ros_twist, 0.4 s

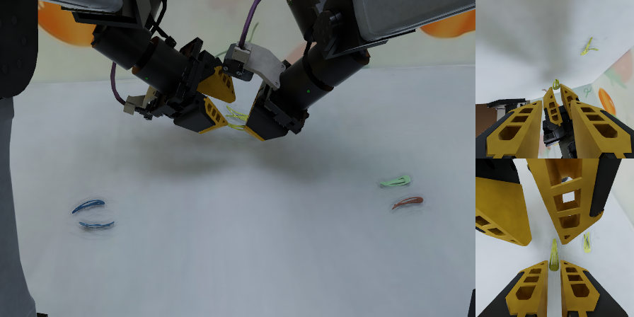R 360 -21 58, 15 60 -79, 95 -32 -6, 12. L 364 21 84, -7 -72 -69, 93 -30 22, 35. Camera -113 36 530, 65 -5 -76, -7 -100 0

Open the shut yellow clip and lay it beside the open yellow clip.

right_twist: {linear: {x: 0.000, y: 0.000, z: -0.003}, angular: {x: -0.01, y: 0.01, z: -0.01}}
right_gripper: {position: 0.000}
left_twist: {linear: {x: 0.000, y: -0.001, z: -0.002}, angular: {x: 0.00, y: 0.00, z: 0.00}}
left_gripper: {position: 0.036}
